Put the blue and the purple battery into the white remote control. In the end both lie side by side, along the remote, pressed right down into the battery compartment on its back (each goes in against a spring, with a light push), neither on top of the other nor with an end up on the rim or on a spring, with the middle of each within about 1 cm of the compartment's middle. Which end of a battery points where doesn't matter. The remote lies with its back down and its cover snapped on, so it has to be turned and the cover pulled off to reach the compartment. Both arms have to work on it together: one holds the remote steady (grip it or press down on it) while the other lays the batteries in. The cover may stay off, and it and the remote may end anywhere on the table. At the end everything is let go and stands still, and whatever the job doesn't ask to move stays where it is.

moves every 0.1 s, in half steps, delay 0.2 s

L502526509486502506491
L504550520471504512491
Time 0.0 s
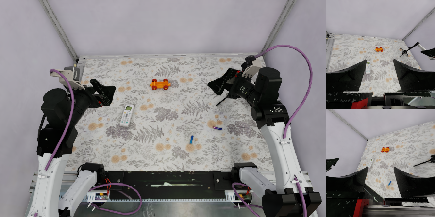C559 R547661372448531580579554530085 L443647362532514594590465475085

L507572527459506517493
L508574529456508522500
L508566521460510524500
L508558517463510525500
L506552516466510523500
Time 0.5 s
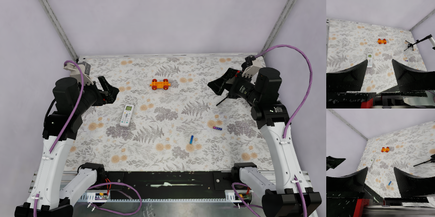C559 R547661372448531580579554530085 L444662369532539587592465482076

L504554520463510525500
L504558522463508525500
L502560521461508526500
L503560520461508526500
L500556521461508526500
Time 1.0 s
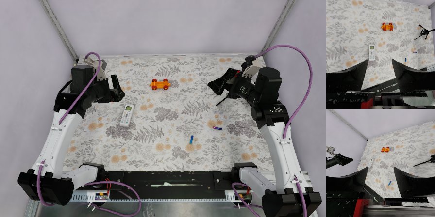C559 R547661372448531580579554530085 L446677374530565569595472486076

L500556523461510526500
L500558521461510526500
L500560521462510524500
L501560519460510524500
L499560518460510524500
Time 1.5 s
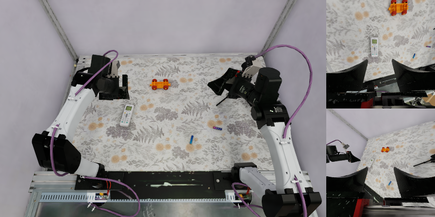C559 R547661372448531580579554530085 L448693379522586546597481489076

L499558518457512525500
L499560516457512525500
L500560515455512524500
L498558508457512525500
L496552501460510524500
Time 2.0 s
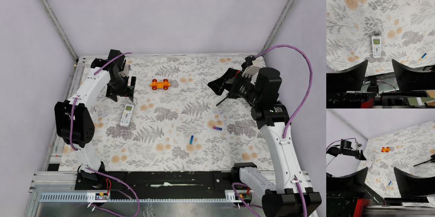C559 R547661372448531580579554530085 L449709386512597519599490488076

L492530491470510518500
L491520487481508513500
L491512487491506508500
L495512490496506505500
L495514490496506505500
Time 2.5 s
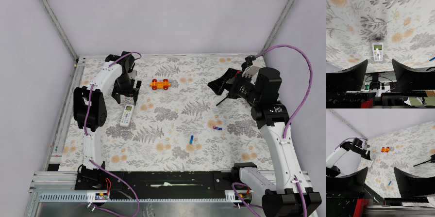C559 R547661372448531580579554530085 L449720389504600500599496487076

L495518488494506505500
L496518493496506505500
L496520493497504503500
L496522493496504505500
L496524493496504505500
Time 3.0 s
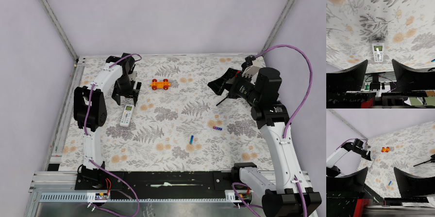C559 R547661372448531580579554530085 L449723388503600500599497486076

L498522493497504503500
L498516493497504503500
L498512493497504503500
L498506493497504503500
L498504491497504503500
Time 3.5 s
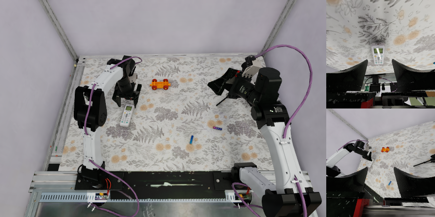C559 R547661372448531580579554530085 L449726388503600500599497486076

L497504489494504505500
L497504489494504505500
L497502489494504505500
L497502491494504505500
L497502491494504505500
L497502489494504505500
L497500491496504505500
L497498491497504503500
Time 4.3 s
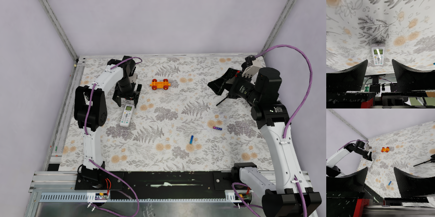C559 R547661372448531580579554530085 L449727388503600500599497486076

L497498491497504503500
L497498491497504503500
L497498491497504503500
L497498489497504503500
L497498489497504503500
L497498491497504503500
L498496493
L498496493
L498496493
L498496493
L498496493
L498496493
L498496493
L495506496
L494518498
L494526500
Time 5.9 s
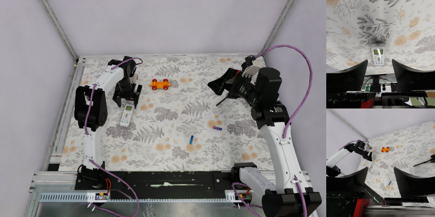C559 R547661372448531580579554530085 L449727388502600499599498485076

L493532502
L495532509
L495534511
L495528509
L495528509
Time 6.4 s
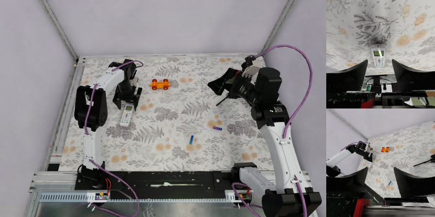C559 R547661372448531580579554530085 L448731386501600498599498484076

L495526509
L495526509
L496528507
L496528505
L496526505
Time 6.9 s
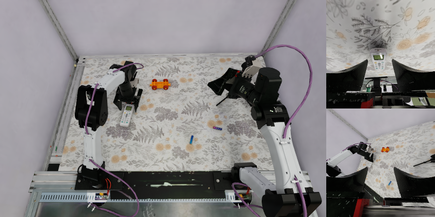C559 R547661372448531580579554530085 L448734387502600498599498484076

L496522507
L496516507
L496512507
L494510505
L494510505
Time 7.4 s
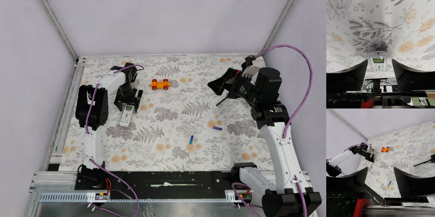C559 R547661372448531580579554530085 L448737387502600498599498484076

L494510505
L495510503
L495510503
L495510503
L494510505
L494510505
L497508503
L497506503
L497506503
L497506503
L497506503
L497506503
L497506503
L498506501
L498502501
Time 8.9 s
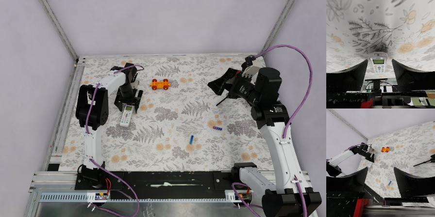C559 R547661372448531580579554530085 L449738387502600498599498484076

hold
hold
hold
R494506500495496503485 L498500501500500500460
R489514503491492508485 L498500501500500500460
R482522503486490511489 L498500501500500500460
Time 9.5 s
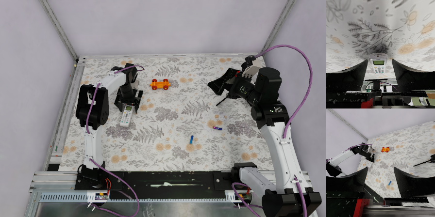C559 R547661372448531580579554530083 L449738387502600498599498484071

R479524502485486514500 L498500501500500500460
R477524500485484516500 L498500501500500500460
R475522499484484518500 L498500501500500500460
R475518499486484519500
R473514500488484519500
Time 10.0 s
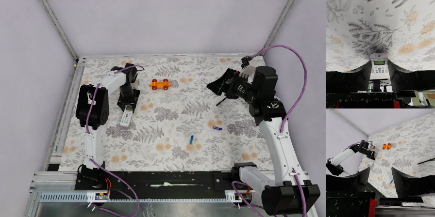C559 R545665373443535574575560528070 L448738387501600498599498483046

R475512501488484519500 L498470499
R477510501490484518500 L500440500
R481504501493486517500 L499432502
R479506500493486517500 L505414504505502497490
R479506500491484516500 L507408496506506495490
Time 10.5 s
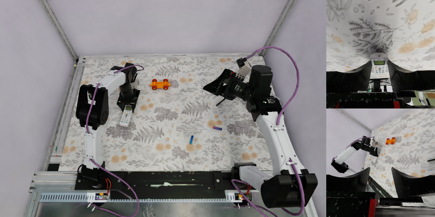C559 R542670373436538567567569526070 L448736387501600498599498483046

R477512501489484517500 L517412486514516489490
R475516501489482517500 L527414485524526482490
R475514499488484519500 L538420484534534477490
R476512497488482519500 L544434484538540472490
R475510499488482519500 L555450489538544470490
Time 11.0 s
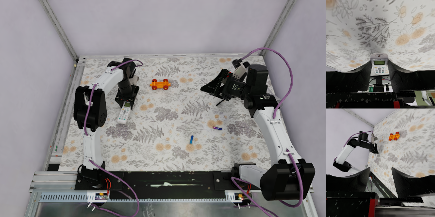C559 R539674374429538559560576524070 L448728386503600501597497477046

R475510499488482519500 L562458495539546468490
R476512497488482519500 L563458500541546466490
R475512495488482519500 L565456500544546465490
R475512495487482521500 L566450503546546464490
R472512496487482521500 L568448503546546464490
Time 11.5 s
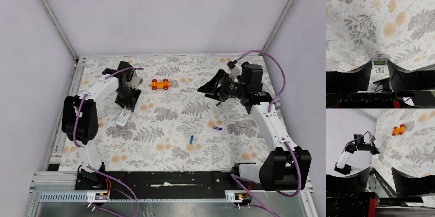C559 R536678375422537551552583520070 L453723381518597514589490455046

R473512494487480521500 L570448504546546464490
R473510494487480521500 L570450502544548463490
R473510494488480519500 L569450500548548466490
R473510492488480519500 L569448500549548469490
R471510491487480521500 L569446500553548470490
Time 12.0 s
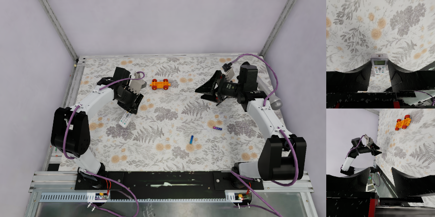C559 R533683376416533543543589515070 L459720378536590525574488434046

R470512489487478521500 L570442502555548470490
R472512490486478521500 L568442503557546471490
R472510490486478521500 L568440503556546473490
R472510490486478521500 L568440501556546473490
R472508488487480521500 L568438501558548473490
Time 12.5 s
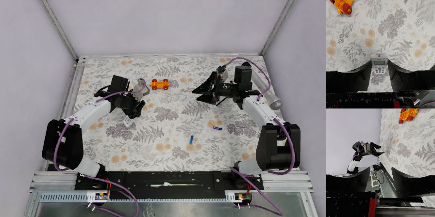C559 R529687377410529533534594509070 L465718375552579533556498417046

R472508488487478521500 L567438499558548473490
R474510488486478521500 L566436497558548473490
R474508490486478521500 L566434495559548471490
R476508489486480521500 L569432493559548471490
R474506488487480521500 L567430491560550472490
